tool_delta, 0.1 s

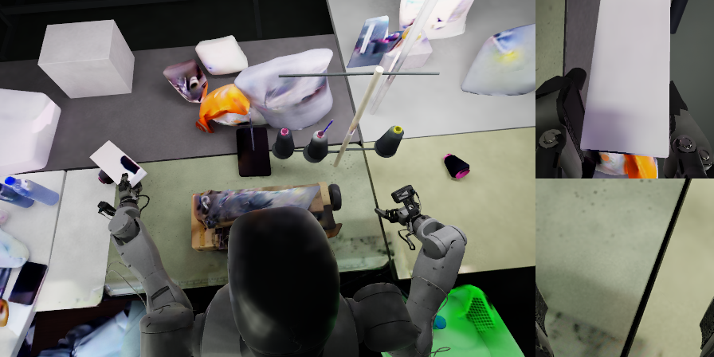R 428 1072 353, -37 59 72, 89 0 45, 121. L -568 1129 468, -27 35 90, -27 -92 28, 49. Camera 1277, -1 92 38, 100 1 0

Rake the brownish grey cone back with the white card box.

L497486473501501499458
